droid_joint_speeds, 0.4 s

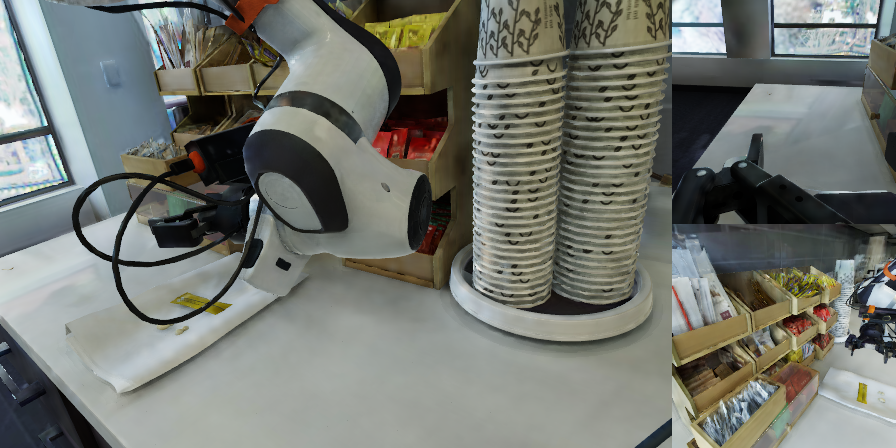R joints -16 28 -13 -114 59 70 30, 466 27 143, -16 98 -11, 99 16 -1, 88. Camera 206 -510 333, 66 65 -38, 66 -74 -12

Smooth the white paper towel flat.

[0.00, 0.01, 0.00, 0.00, 0.00, 0.00, 0.00, 0.00]
